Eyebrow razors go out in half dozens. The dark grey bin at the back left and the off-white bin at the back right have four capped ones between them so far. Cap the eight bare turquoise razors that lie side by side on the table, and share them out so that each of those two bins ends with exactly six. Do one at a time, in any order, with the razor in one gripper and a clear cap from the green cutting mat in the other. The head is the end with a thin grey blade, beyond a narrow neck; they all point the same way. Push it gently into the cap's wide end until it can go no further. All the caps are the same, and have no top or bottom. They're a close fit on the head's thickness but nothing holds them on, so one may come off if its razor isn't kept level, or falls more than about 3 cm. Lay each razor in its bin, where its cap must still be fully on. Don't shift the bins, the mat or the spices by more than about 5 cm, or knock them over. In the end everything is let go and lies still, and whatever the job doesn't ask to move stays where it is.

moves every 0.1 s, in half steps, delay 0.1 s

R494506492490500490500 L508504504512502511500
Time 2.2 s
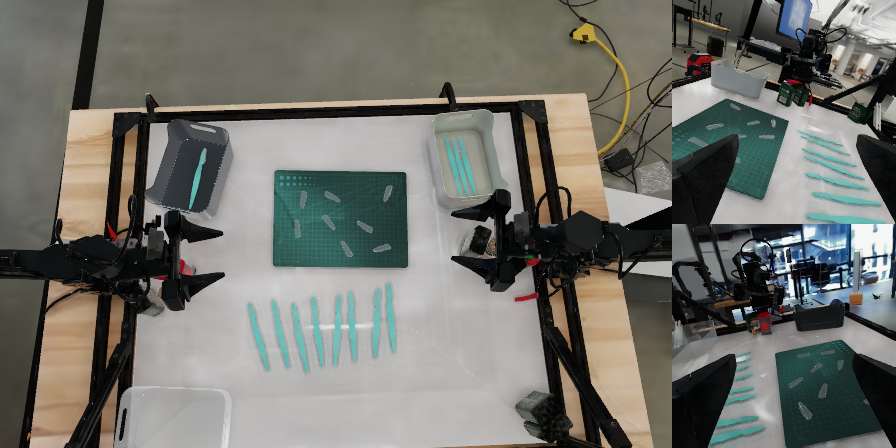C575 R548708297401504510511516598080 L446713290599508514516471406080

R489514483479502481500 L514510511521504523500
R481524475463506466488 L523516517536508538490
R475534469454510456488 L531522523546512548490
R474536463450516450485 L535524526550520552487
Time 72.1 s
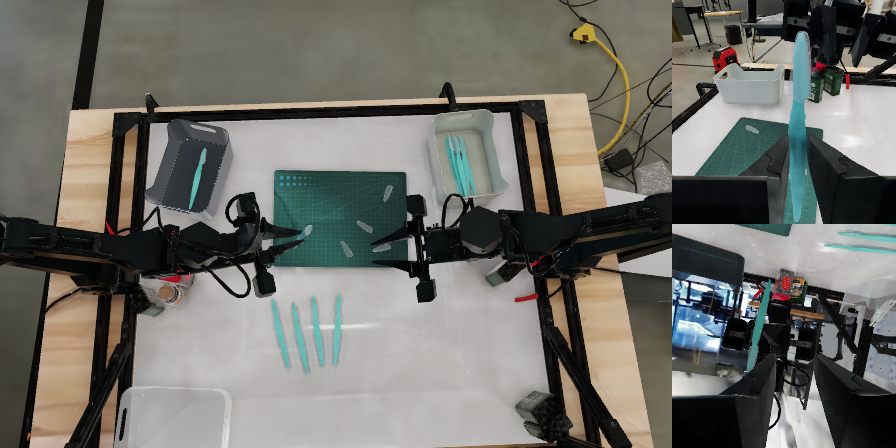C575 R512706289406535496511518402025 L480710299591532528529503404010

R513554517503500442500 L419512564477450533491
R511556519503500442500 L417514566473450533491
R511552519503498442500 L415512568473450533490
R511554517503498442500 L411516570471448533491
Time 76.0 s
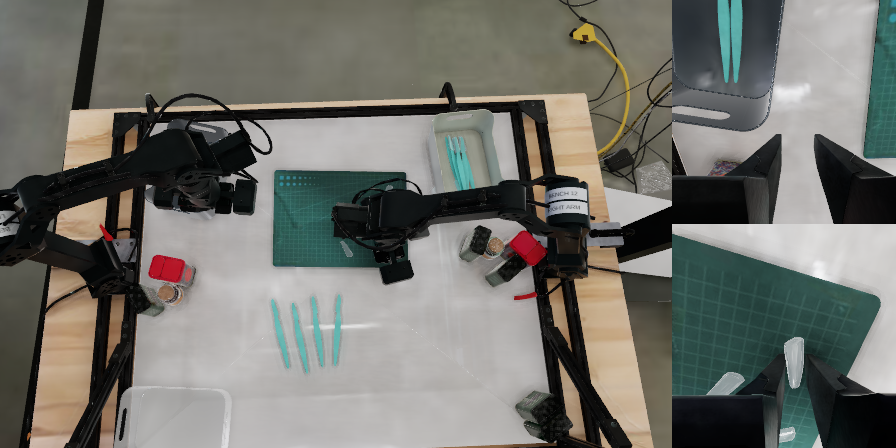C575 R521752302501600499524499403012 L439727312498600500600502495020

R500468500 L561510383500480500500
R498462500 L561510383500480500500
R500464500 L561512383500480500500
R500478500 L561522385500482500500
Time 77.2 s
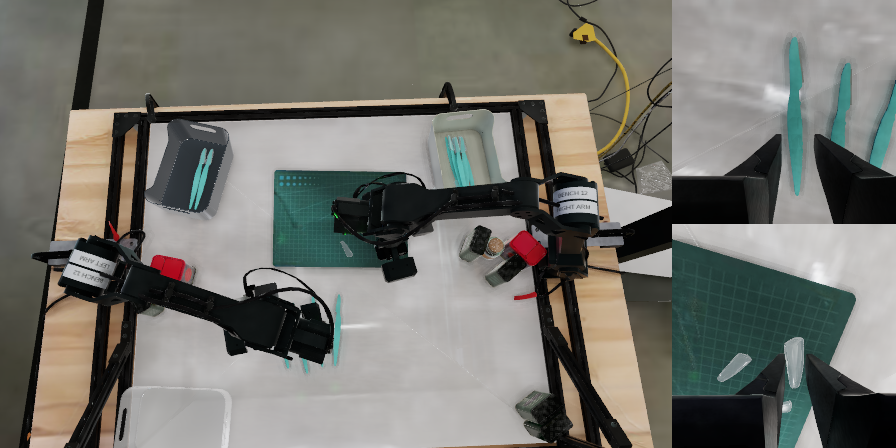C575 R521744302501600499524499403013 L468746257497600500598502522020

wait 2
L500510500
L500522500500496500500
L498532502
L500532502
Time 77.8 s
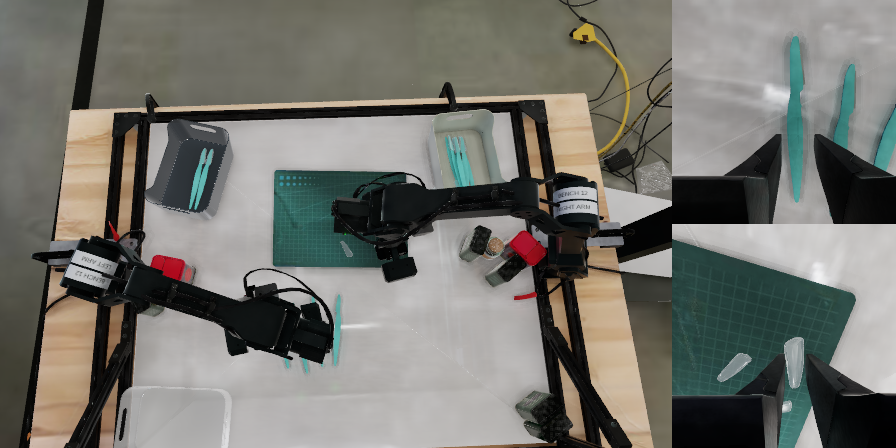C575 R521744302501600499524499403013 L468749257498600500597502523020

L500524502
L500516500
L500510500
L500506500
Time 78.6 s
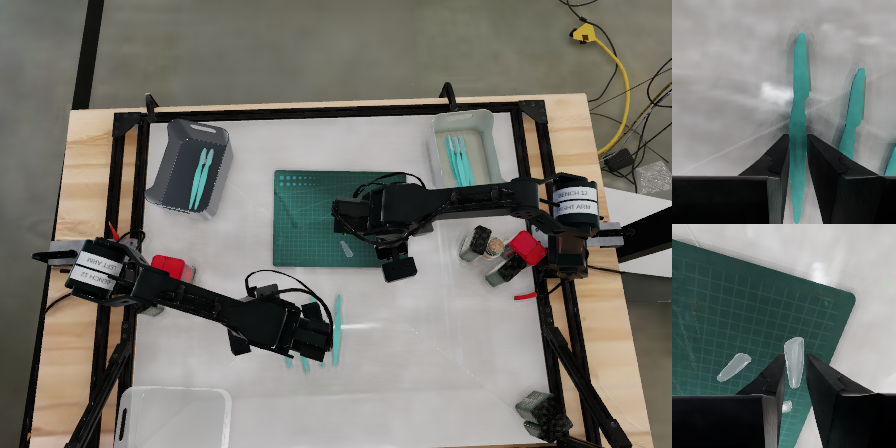C575 R521744302501600499524499403013 L468753258499600500597501524010

L496504500500502502490
hold
hold
hold
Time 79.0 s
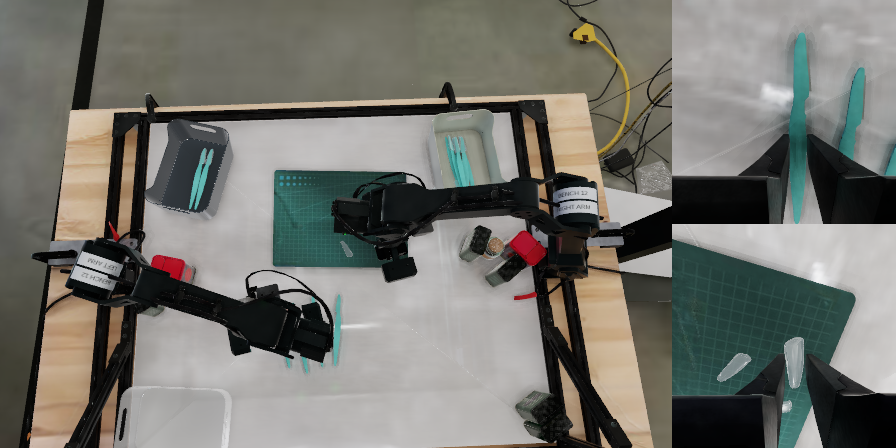C575 R521744301501600499524499403013 L468753258499600501597501524010

L496504502
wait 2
R500484500500500504490 L496484500500502498490
R502468500500500508490 L494466500502504496490
R500442494499500528490 L504438510505524480490
R495424488498500544490 L515414519506542464490
R485426485500502554490 L525432529510554454491
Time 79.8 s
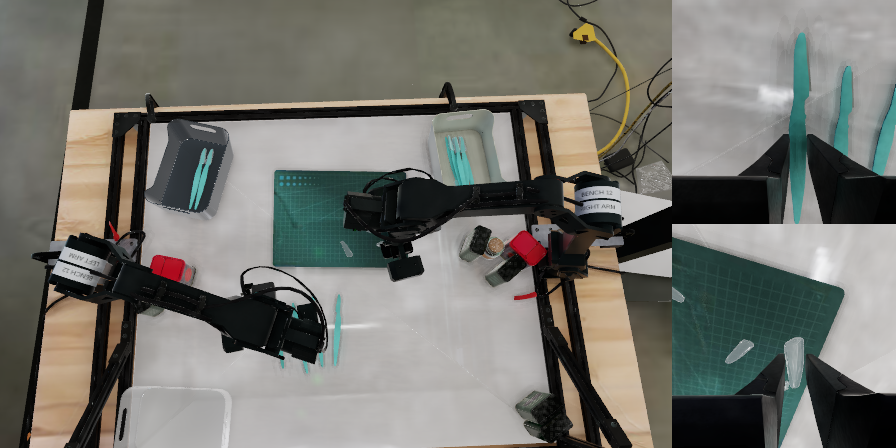C575 R522737301494600499524500403013 L467747258502600501598498518010

R483438483500502554490 L531458533514556453490
R481448483498502554490 L534476538520558451490
R479448481498500554490 L534480538524556453490
R481450483498500552490 L534482538530552453490
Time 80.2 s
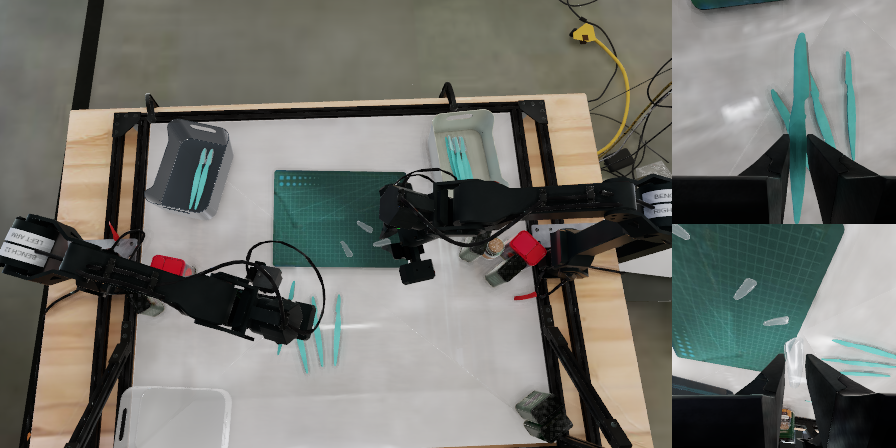C575 R518724298457590498522508403013 L473737264534594502592467477010

R483448481498500552490 L534480538532550451490
R481450483498500552490 L534480538538548452490
R481448483498502554490 L534480538540544452490
R481448481498500554490 L534478536544540452490
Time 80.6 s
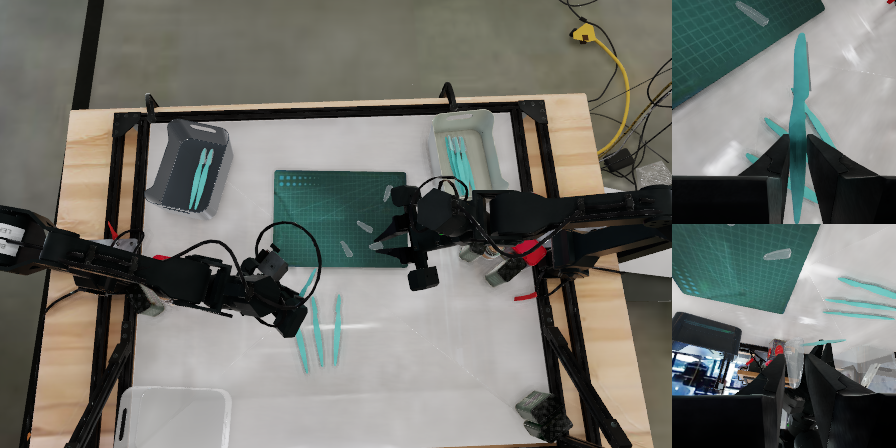C575 R514713294424565496517515403013 L480734273567574503558451435010

R481446481498500554490 L534480536548536452490
R481448483496502554490 L532478537552532452490
R479450483496502554490 L532478537554528452490
R461458482498500552490 L532478537556522454490
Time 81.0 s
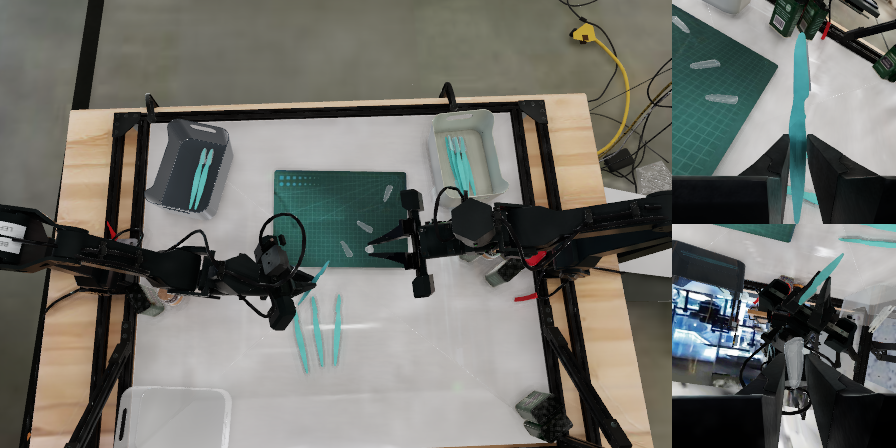C575 R510702290405532495510517402013 L487731280588548504524464410010

R443468481498500552490 L532478535556520454490
R445484486498500538490 L534466536558514453490
R454500490499500522490 L537460534560510453490
R474506497500500508490 L531458525546504464490
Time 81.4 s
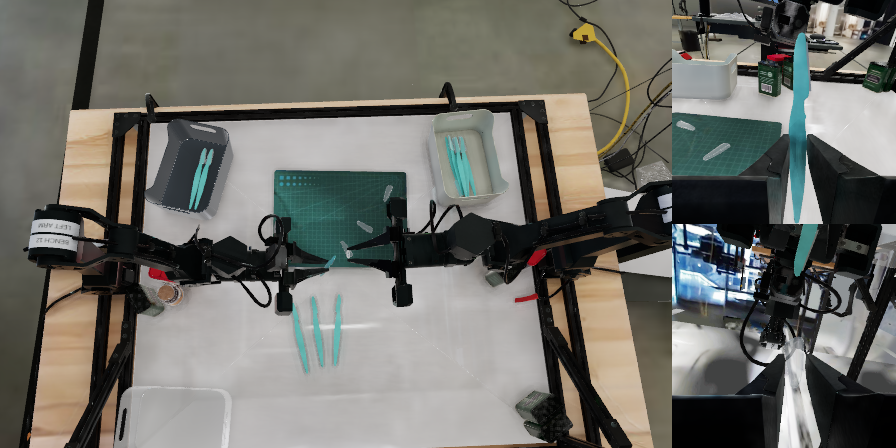C575 R500697286400501495505518402013 L494726288599516504505498400010

R490504500 L523462515531502475490
L512478507515500487490
L504490502504500494490
hold
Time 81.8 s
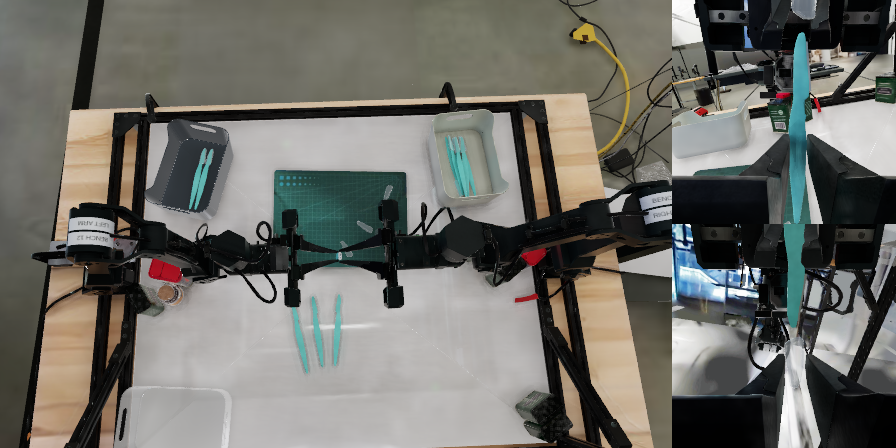C575 R498697286400499495505518402013 L498721290600501504504518402010

hold
L500494500
L500494502
hold
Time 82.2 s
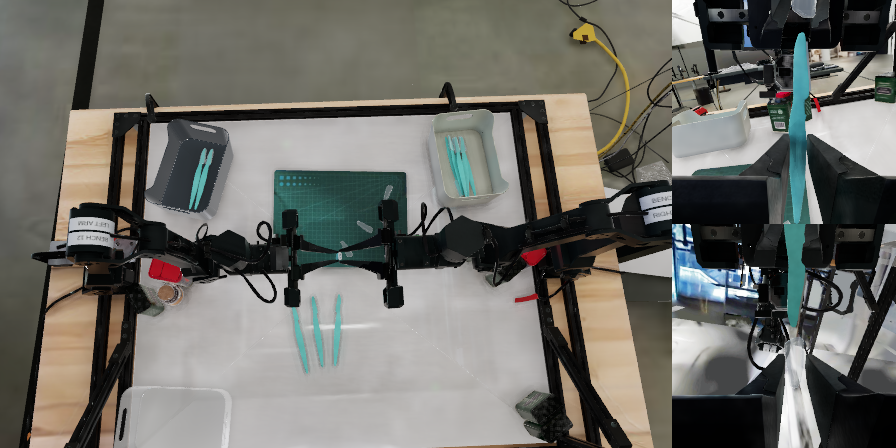C575 R498698286400499495505518402013 L498721290600501504504517402010

hold
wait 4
L502496498502500500490
L504492496
L504492496
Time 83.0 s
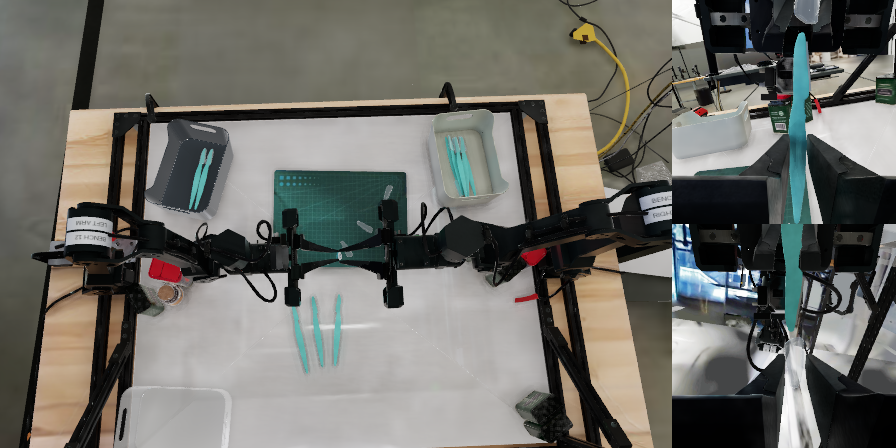C575 R498698286400500495505518402013 L498720290600501504504517402010

L502494496
L498498498
L496498500
L494500500
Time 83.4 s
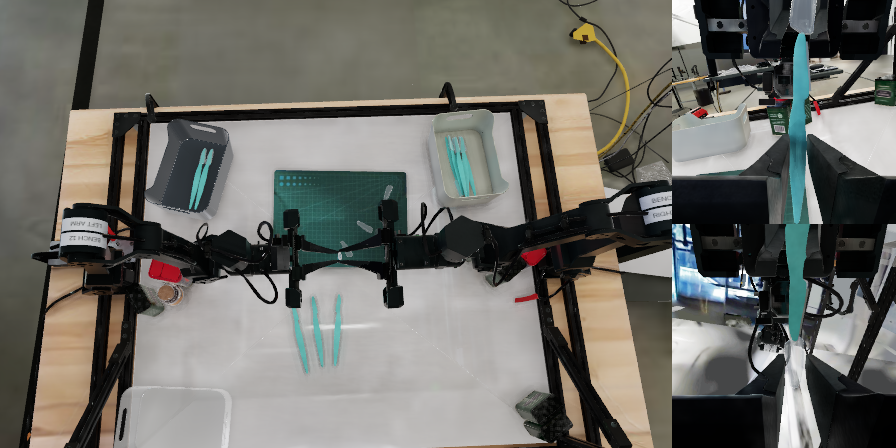C575 R498698286400500495505518402013 L498719290600501504504518402010

L494498500
hold
L500498498
L504498500
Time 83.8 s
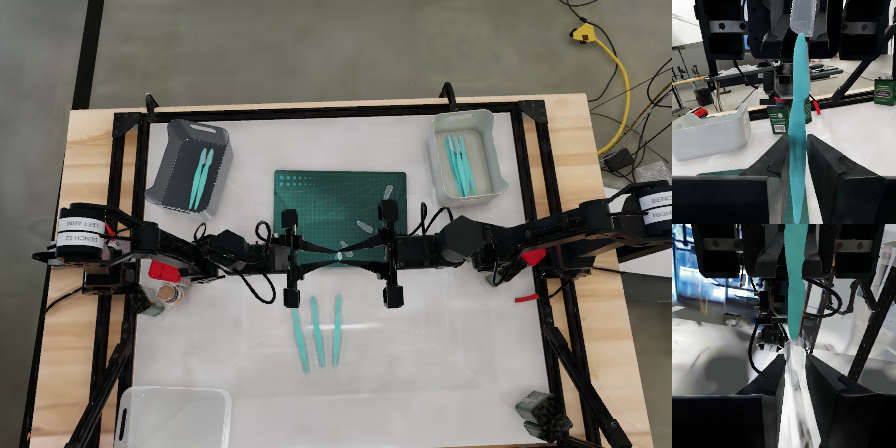C575 R498698286400499495505518402013 L498719290600501504504518402010

L506498500
L502498500
L498498498
hold
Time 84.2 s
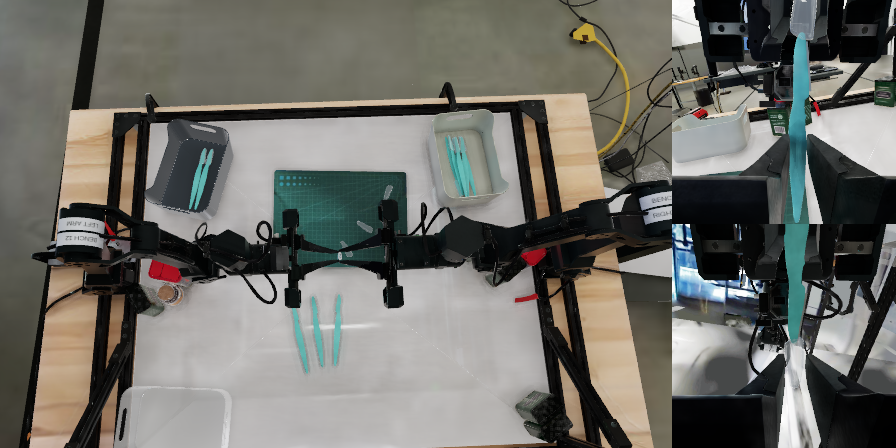C575 R498698286400499495505518402013 L498718290600501504504518402010

hold
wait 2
L500494498
L500486498
L500476496
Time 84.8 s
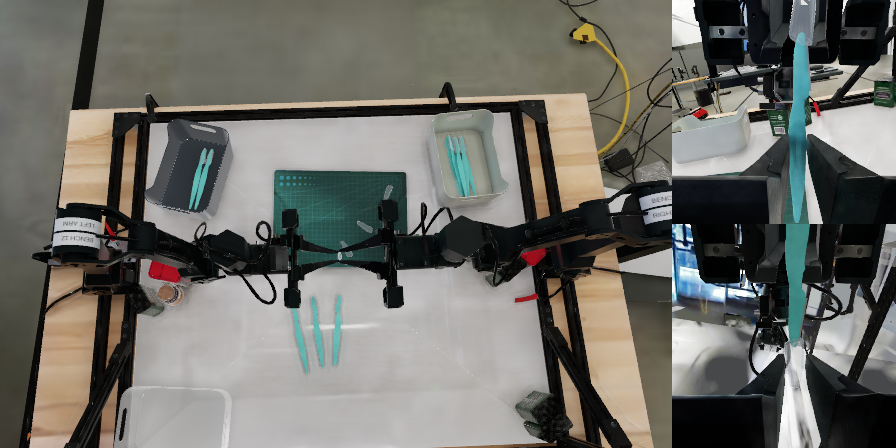C575 R498698286400500495505518402013 L498717290600501504504518402010

L500470496
L500468496
L500470494
L500480496
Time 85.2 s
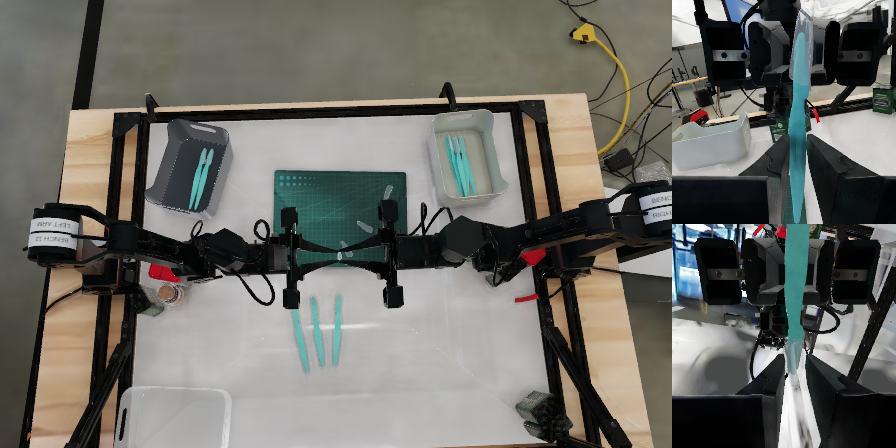C575 R498698286400500495505518402013 L498712289600501504504518402010

L500484496
L500492498
hold
hold
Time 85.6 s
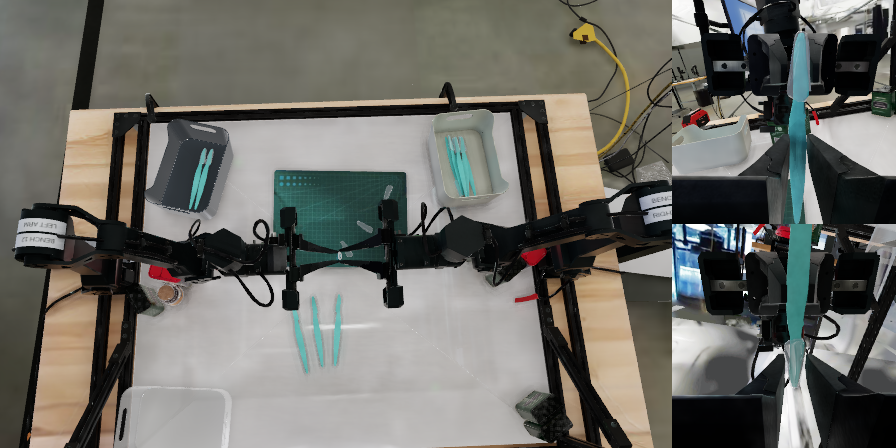C575 R498697286400499495505518402013 L498710288600501504504518402010

L502496500
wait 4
R500500500500502500514
R502502500500502500513
R502500502500500500511
R502498500
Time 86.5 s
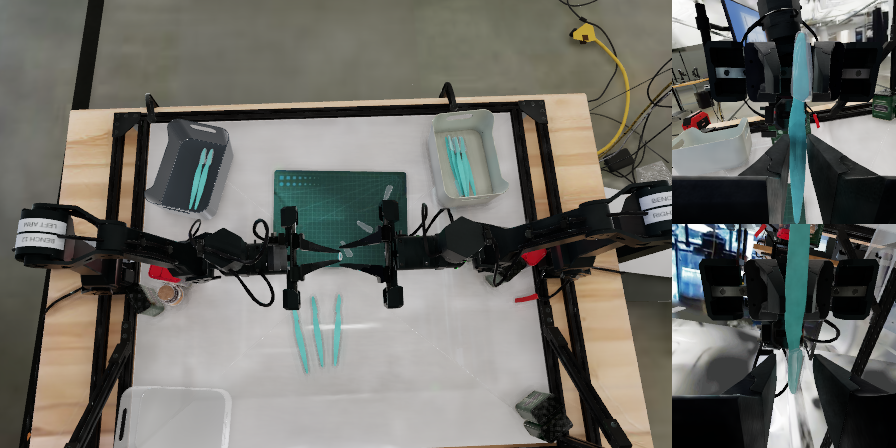C575 R498698286400500496504518402024 L499708288600500504504518402010

R528500501518500495500 L474504507494494510490
R552498500536500492500 L449506518487488517490
R554510502565496483500 L424510537477474531490
R544514508581494478500 L412512550472464539490
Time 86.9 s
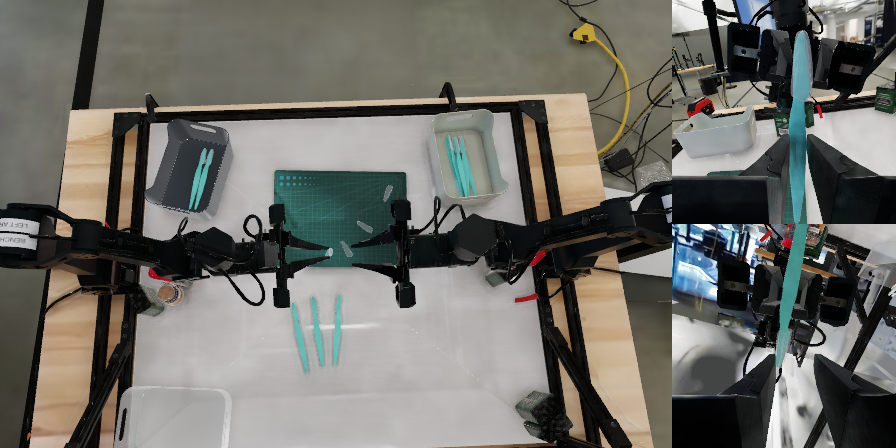C575 R504698287400505495506535406025 L492708290599508510509513401010

R530518509591490476500 L411516560472456543490
R516520507591486476500 L419510562476452537490
R506522508589480476500 L417512564476450535490
R502522508587476476500 L413514566474448535490
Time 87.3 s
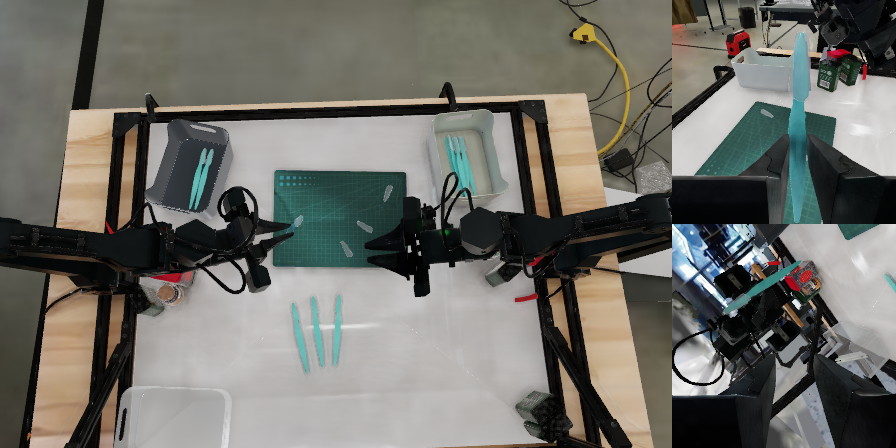C575 R509703288403525496523580445025 L474711302586538535537502407010

R498522508585470478500 L409512568473448533490
R496524508585466476500 L405512568473448533490
R494524510583462476500 L403514572471448531490
R494524510583460476500 L399514574469450531490
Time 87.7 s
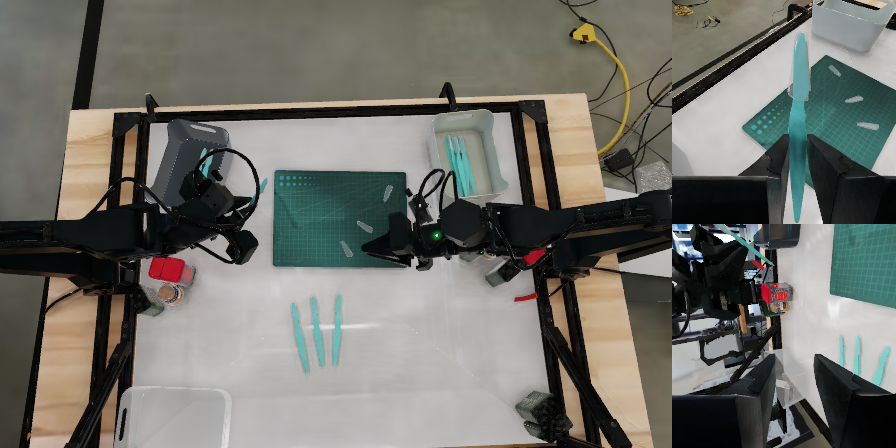C575 R509708290410543495543590505025 L456713316557563552568498427010

R494526510579456475500 L397518574465452528490
R494526508577452475500 L395522575461452526490
R494524508575446475500 L393526575457454522490
R492522508573442477500 L393528573455458522490
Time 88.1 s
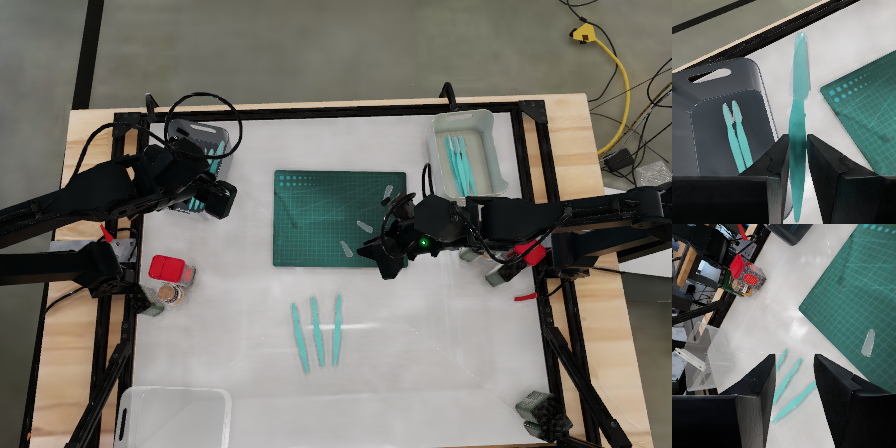C575 R508713292420560497545563563025 L434717331525585547590498456010

R494524508569440475500 L413550558451466522490
R494526510565438475500 L434572543447474522490
R494526510563434475500 L467602519445484518490
R494524508561430475500 L490618504447492514490
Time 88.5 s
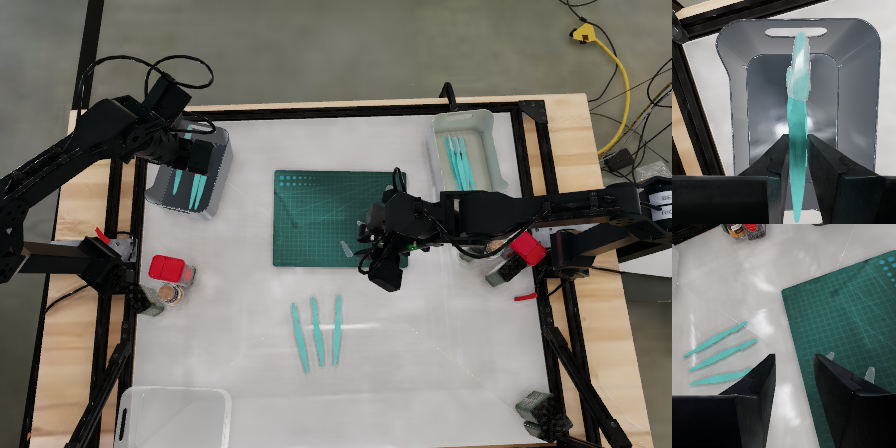C575 R507718294432573497521524595025 L419726342505597522597500476010

R494524510555428476500 L500604494468498507490
R492526508551426474500 L502578498488498501490
R492526510549424474500 L500548500
R494526510545420476500 L500528500
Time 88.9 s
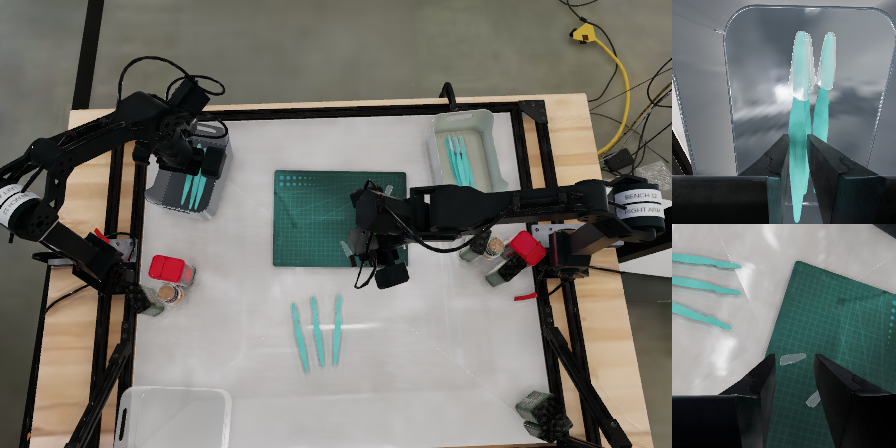C575 R505724296450586497465483592025 L418747342499600499598501480010

R494528510541418476500 L500512500
R492530510537416474500 L498508498
R492530510533416473500
R493530512529414475500
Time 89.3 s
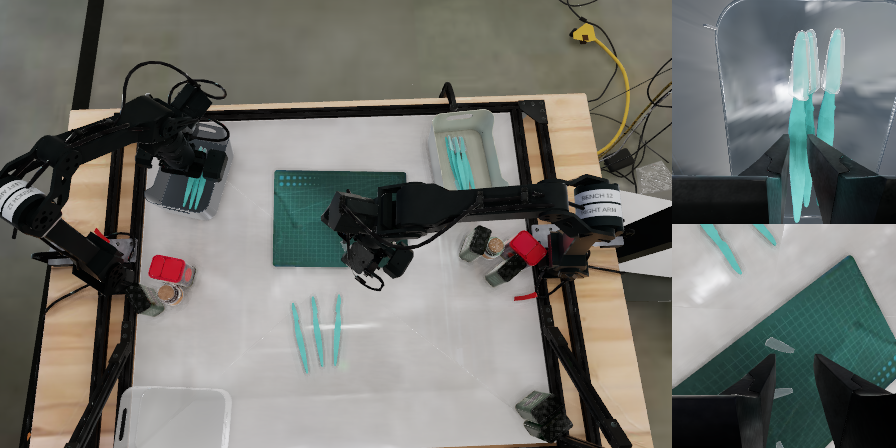C575 R504729298465594497423473558025 L418749342499600498598501480010

R494534510523412475500
R491536512519412473500
R491540512515410473500
R491544512511410474500
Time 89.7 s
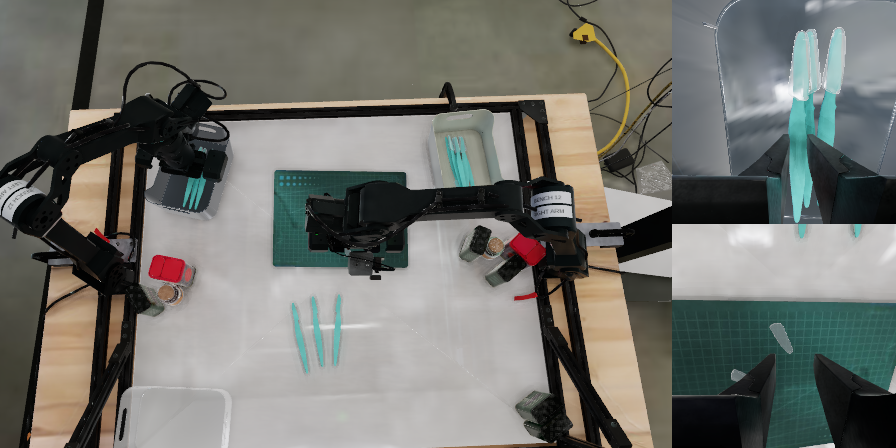C575 R502737300487599498401487490025 L418750342499600498598501480010

R494540508507430480500
R494532508505450486500
R496516504502476492500
R498504502502492498500
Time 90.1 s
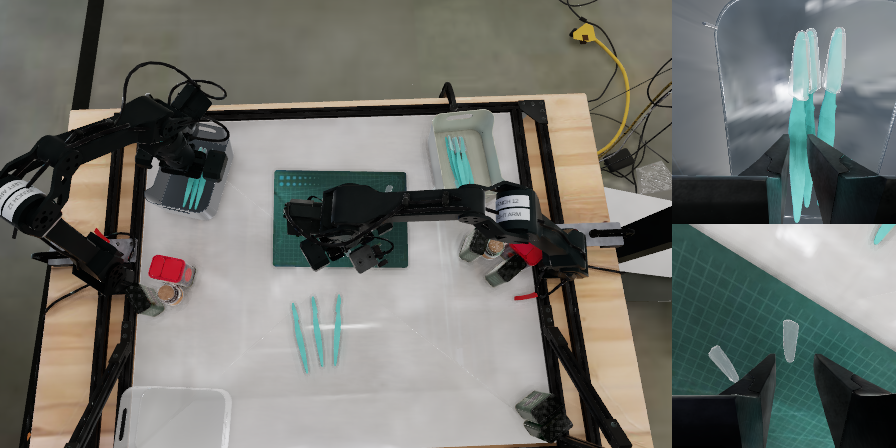C575 R501745302501600499414500448025 L418750341499600498598501480010

hold
hold
hold
hold
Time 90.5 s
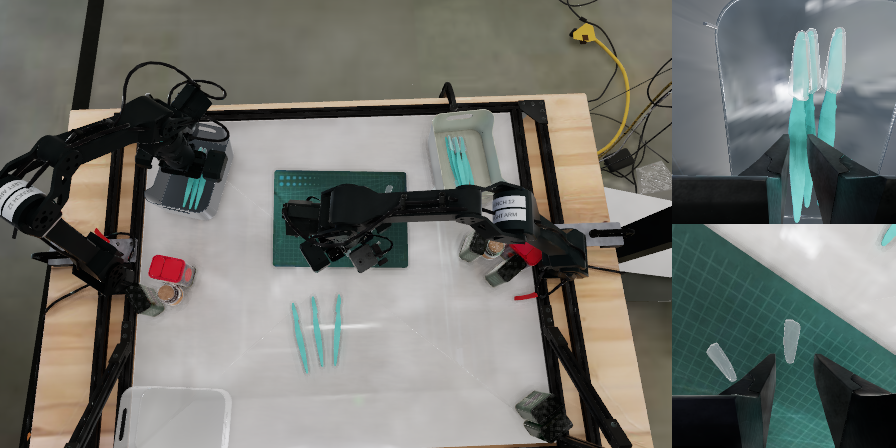C575 R501745302501600499415501447025 L417750342499600498598501480010

R502508496500502500500
R506520496500506500500
R506530496
R504532498
R502524498 L500500502500500500514
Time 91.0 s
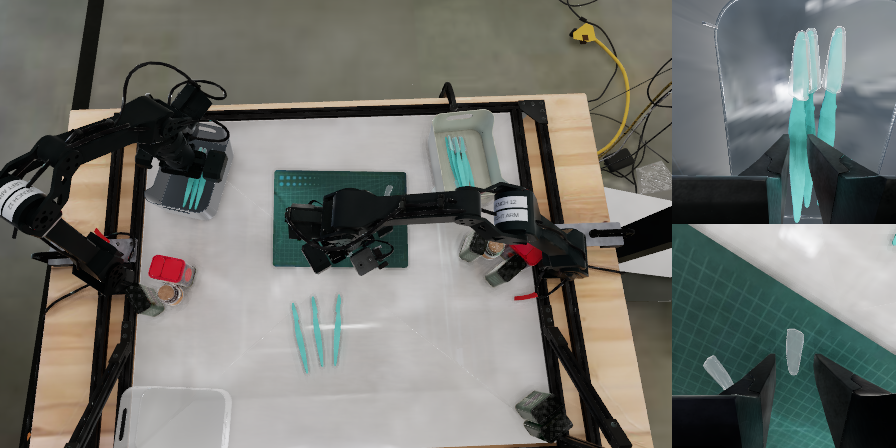C575 R502748301501600499414501450025 L418750341499600498598501480010

R500516500 L500500502500500500510
R498508500500500500493 L500498500500500500509
R500506500500500500493 L500496500
R500504498500500500478 L500470500
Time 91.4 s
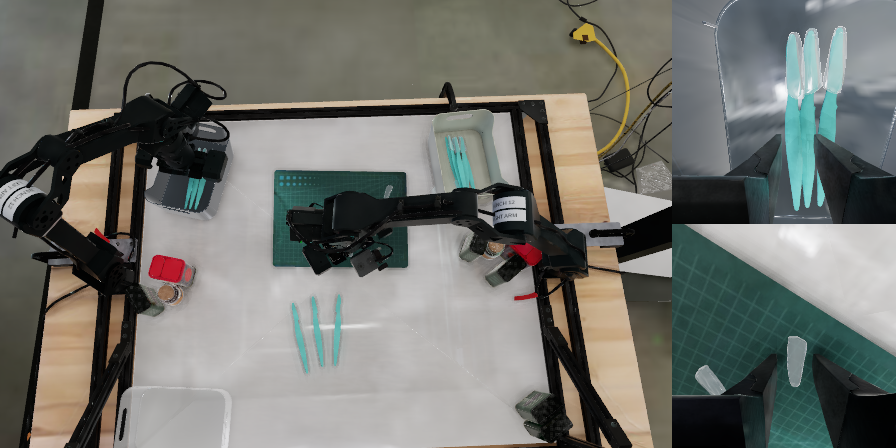C575 R502752301501600499414501450021 L417750341499600498598501480020

R500502500500500500482 L502444502
R498500500500500500488 L502404500
R500500498500500500488 L502380498
R500494498500500500488 L528402461502496498500
